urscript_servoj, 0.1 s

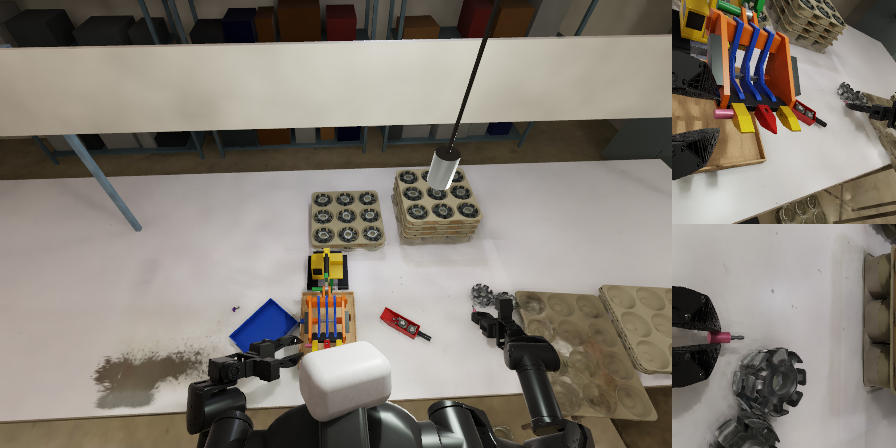R joints 12 -57 -12 -87 -50 35 14, 473 -566 36, 71 2 -71, 3 -100 0, 11. L joints 22 20 13 -158 -26 18 -87, 295 110 250, 37 -70 -61, -85 0 -52, 28. Camera -57 16 1258, 64 -3 -77, -5 -100 0
servoj([0.2066, -0.9897, -0.2120, -1.5271, -0.8685, 0.6193, 0.2411]) # right
rq_move(225) # right
servoj([0.3852, 0.3563, 0.2208, -2.7657, -0.4498, 0.3216, -1.5171]) # left
rq_move(179) # left

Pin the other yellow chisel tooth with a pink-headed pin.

servoj([0.2261, -1.0027, -0.2423, -1.5542, -0.8846, 0.6411, 0.2325]) # right
rq_move(255) # right
rq_move(177) # left
